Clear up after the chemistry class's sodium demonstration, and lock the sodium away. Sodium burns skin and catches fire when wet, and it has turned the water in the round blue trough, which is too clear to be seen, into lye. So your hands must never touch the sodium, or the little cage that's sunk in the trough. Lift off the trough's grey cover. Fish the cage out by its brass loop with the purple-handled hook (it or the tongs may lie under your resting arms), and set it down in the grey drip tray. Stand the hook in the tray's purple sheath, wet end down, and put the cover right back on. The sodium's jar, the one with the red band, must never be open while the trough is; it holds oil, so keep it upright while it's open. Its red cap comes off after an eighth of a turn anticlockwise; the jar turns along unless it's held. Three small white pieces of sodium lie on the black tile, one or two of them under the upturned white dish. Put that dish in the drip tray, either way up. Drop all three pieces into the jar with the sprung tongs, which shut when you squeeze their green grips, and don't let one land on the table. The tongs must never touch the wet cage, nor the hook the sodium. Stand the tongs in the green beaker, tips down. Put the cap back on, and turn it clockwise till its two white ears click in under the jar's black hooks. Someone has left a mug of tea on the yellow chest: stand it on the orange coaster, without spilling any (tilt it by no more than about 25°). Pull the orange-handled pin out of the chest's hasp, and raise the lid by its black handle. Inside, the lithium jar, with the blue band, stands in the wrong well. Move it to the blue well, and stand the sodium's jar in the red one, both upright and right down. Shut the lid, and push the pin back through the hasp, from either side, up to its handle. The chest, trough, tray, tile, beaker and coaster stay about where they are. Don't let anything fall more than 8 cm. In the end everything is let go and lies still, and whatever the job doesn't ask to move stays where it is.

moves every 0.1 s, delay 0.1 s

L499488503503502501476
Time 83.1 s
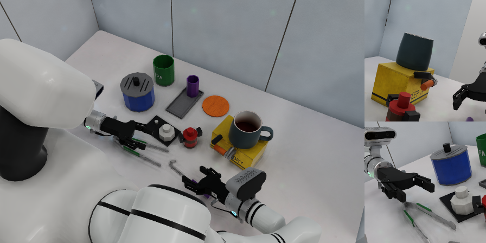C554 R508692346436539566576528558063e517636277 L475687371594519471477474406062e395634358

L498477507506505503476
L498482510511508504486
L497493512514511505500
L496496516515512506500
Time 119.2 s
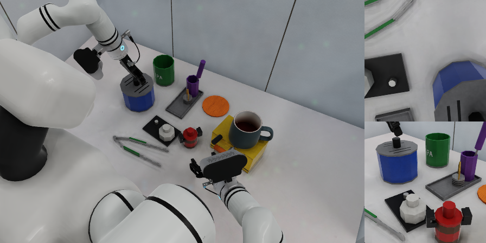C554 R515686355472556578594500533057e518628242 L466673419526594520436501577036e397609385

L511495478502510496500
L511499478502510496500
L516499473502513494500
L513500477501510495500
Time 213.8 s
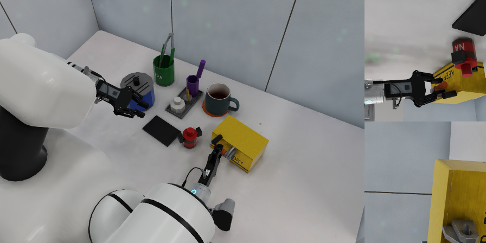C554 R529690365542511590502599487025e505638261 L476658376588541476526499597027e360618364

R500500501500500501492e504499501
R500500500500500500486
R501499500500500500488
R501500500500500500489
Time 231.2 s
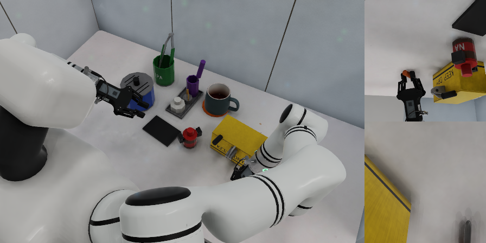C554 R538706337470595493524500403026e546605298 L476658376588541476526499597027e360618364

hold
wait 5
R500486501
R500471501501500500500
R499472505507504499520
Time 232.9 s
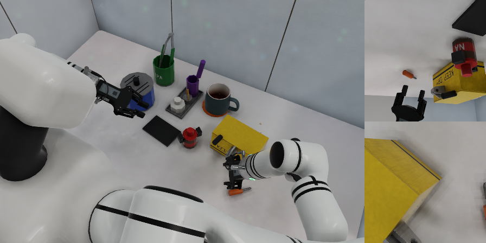C554 R531691345479590537499538407046e552604262 L476658376588541476526499597027e360618364

R493492509515511498500e478521464
R490492509515510498500
R491492509515510498500
R491491510515510498500
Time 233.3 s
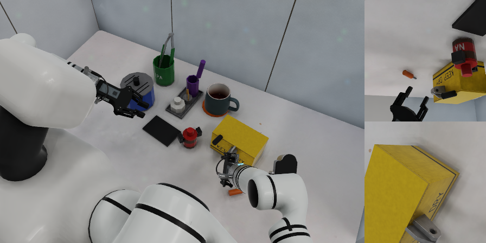C554 R529687349490580559487558419046e543612248 L476658376588541476526499597027e360618364

R490491510515511499500
R491490511516511499500
R491491510516511499500
R490491510515511499500
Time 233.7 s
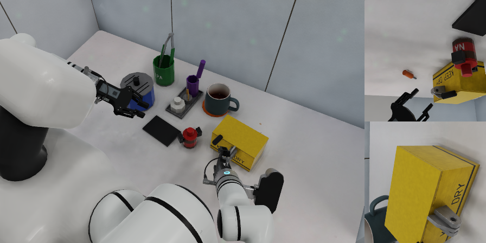C554 R526683354502565576479575437046e523622238 L476658376588541476526499597027e360618364

R491491510515511499500
R492491509515511499500
R494491508514510500500
R497494505507506500500
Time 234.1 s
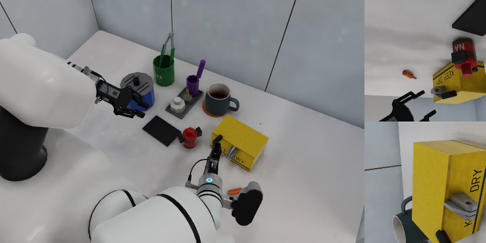C554 R522679358515547587473587458046e501628234 L476658376588541476526499597027e360618364

R500498502
hold
hold
hold
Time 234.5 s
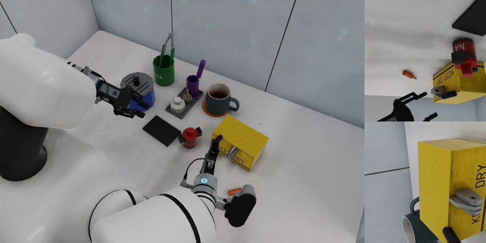C554 R521678359518544588471588462046e495629235 L476658376588541476526499597027e360618364

R506506511
R511512522
R509507526
R506501524
R505497519501500502500
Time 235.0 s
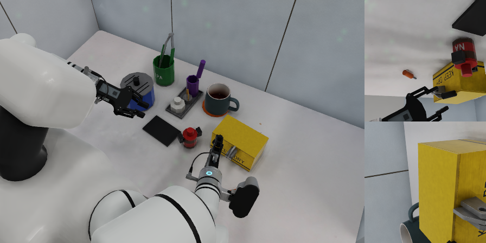C554 R526682366519544588472588462046e498632241 L476658376588541476526499597027e360618364

R504494515500500502500
R504488510497500503500
R502483507495500505500
R503478507495500505500e525501511
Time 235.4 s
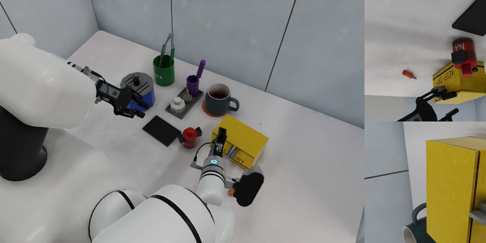C554 R528680370517548586469585458046e502635247 L476658376588541476526499597027e360618364

R503477508494500505500e533501516
R506478509493498504500
R506478511493499505500
R506480512492499505500
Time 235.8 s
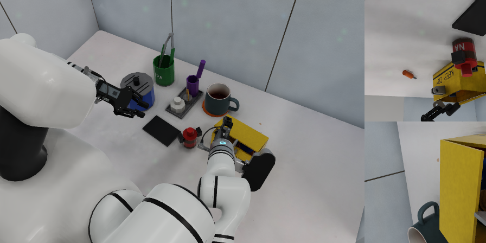C554 R530672373513558580460577450046e513635254 L476658376588541476526499597027e360618364

R505481513493498505500e539491535
R506483514494498505500e537487533
R507485514494499504500
R507487514494499504500
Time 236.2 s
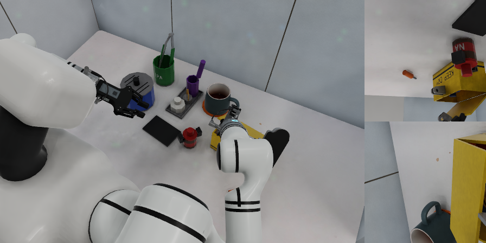C554 R533665377508568573454568442046e527631268 L476658376588541476526499597027e360618364

R508487514494499505500
R509489514494499505500
R509489515494499504500
R509491515494500505500
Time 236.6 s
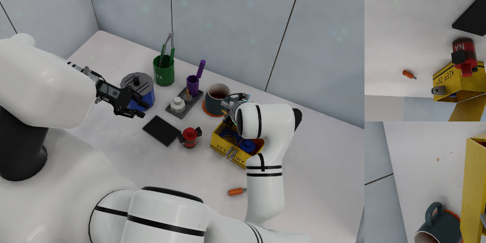C554 R536662382502575566450558436046e536624280 L476658376588541476526499597027e360618364

R510491516494500505500
R511494516493499505500
R511494518493499505500
R511496518493500506500
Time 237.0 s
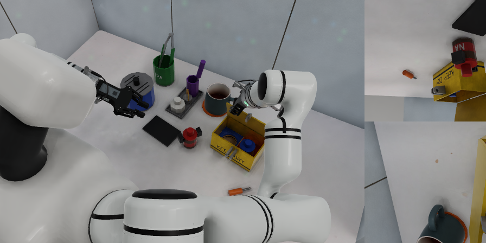C554 R541661388495582557446546430046e541615292 L476658376588541476526499597027e360618364

R511497518493500506500
R511500518493500506500
R511501519493500506500
R504496509497500504500
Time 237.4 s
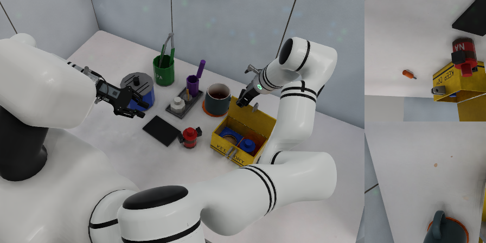C554 R546663393488588547442532425046e543605304 L476658376588541476526499597027e360618364

R497490500
R499483491
R504475485
R505481492
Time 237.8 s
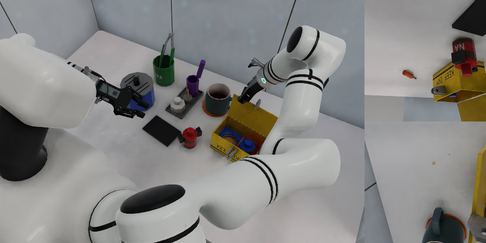C554 R546657392486588546442530424047e543601307 L476658376588541476526499597027e360618364

R502495497
hold
hold
hold
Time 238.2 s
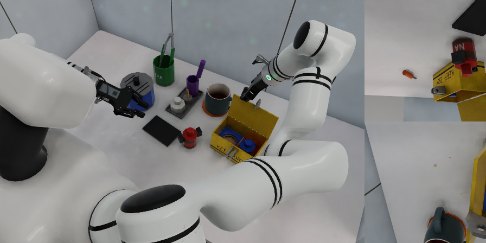C554 R547654391486588546442530425047e545599305 L476658376588541476526499597027e360618364

hold
R498496494498495497492
R498492487497490494492
R499488484496487492488
R499490480495486491492
R498491479496486491500
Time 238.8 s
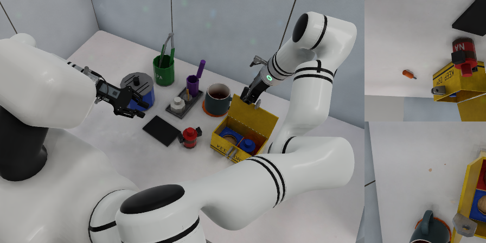C554 R546652385487591539456530415035e546597305 L476658376588541476526499597027e360618364

R498494478496486490500
R499500478495486490500
R499504479495485491500
R499510484495486491500
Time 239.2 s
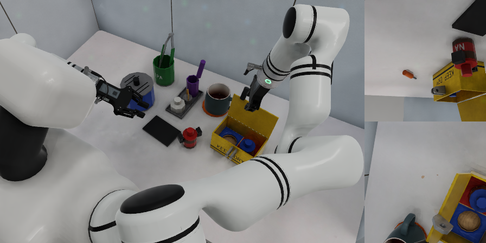C554 R545651376493595531480529406033e547595304 L476658376588541476526499597027e360618364

R500515487495486491500
R500519491495485491500
R500522493495486491500
R499522495495486491500
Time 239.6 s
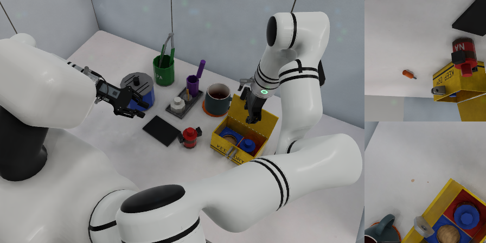C554 R544657371500597522505522403033e547597304 L476658376588541476526499597027e360618364

R499522495495486491500
R499522495496485491500
R499522495496485491500
R500514497497492495500
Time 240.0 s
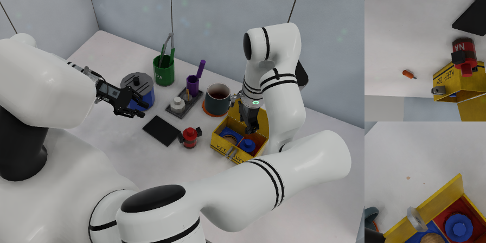C554 R544667368509598516529513405033e545599305 L476658376588541476526499597027e360618364

R500511499498494496500
R501512498498492494500e494509501
R498512497498491495500e494510501
R499509497498494497500
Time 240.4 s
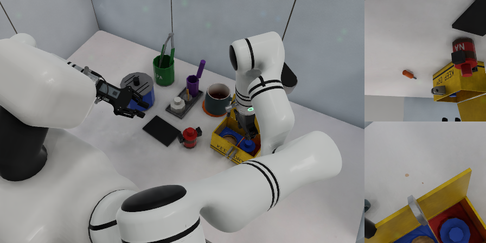C554 R544672367515598514540507409033e543602305 L476658376588541476526499597027e360618364

R501507498498496497500
R501507499499496497500
R500506500499496498500
R500505499499496498500
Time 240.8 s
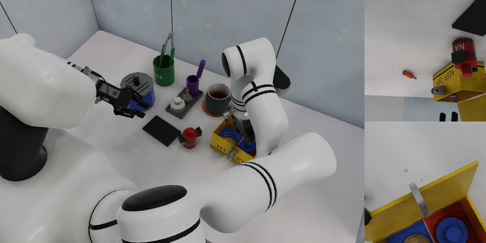C554 R544675366518598513546503412033e542604305 L476658376588541476526499597027e360618364

R501505499499496497500
R500506500499496497500
R500504500499497498500
hold
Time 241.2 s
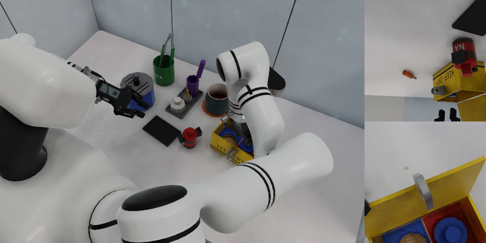C554 R544678365520597512551500414033e542605305 L476658376588541476526499597027e360618364

hold
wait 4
R509510506500498500500
R518521512500495500500
R516524510
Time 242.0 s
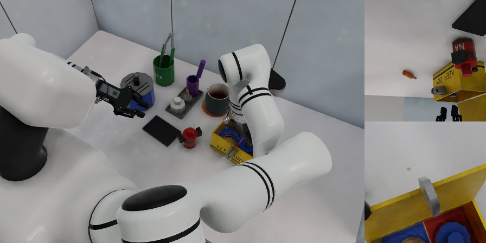C554 R547681367520597512554499416033e541605306 L476658376588541476526499597027e360618364

R509524506
R504520503
R503516502
R502508501500500500468
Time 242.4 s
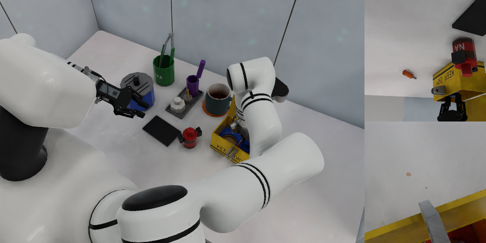C554 R551690369520597513556499417033e540607306 L476658376588541476526499597027e360618364

R500502500500500500468
R500500500500500500481
R500500500500500500481
R500500500500500500481
R500495500
R500490500
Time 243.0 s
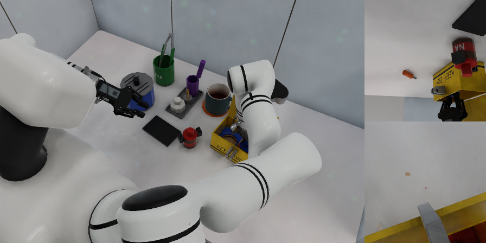C554 R551691369520597513556499417020e539607306 L476658376588541476526499597027e360618364

R500487501
R500487501
R500485501
R501482501
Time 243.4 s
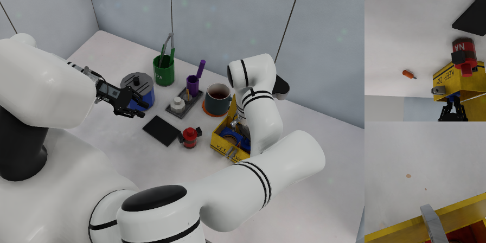C554 R551686369521597512556499417020e540606307 L476658376588541476526499597027e360618364

R501488501
R501495501
hold
hold
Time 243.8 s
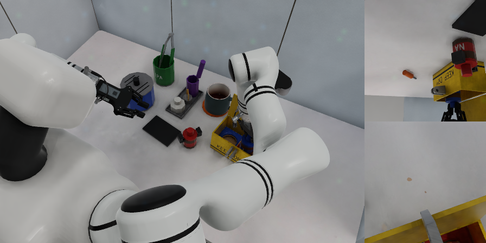C554 R551683370521597513556499417020e541604307 L476658376588541476526499597027e360618364

hold
R492499506502495502490
R485499512503489503490
R480500515504486504490
R480500516504485504490
R487501510503491503490
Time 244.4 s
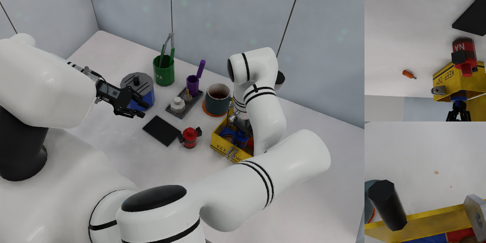C554 R545682375514597520569505428020e541605306 L476658376588541476526499597027e360618364

R489501508503493502490
R488502509502491502490
R490501507502494502490
R495504503501498502490
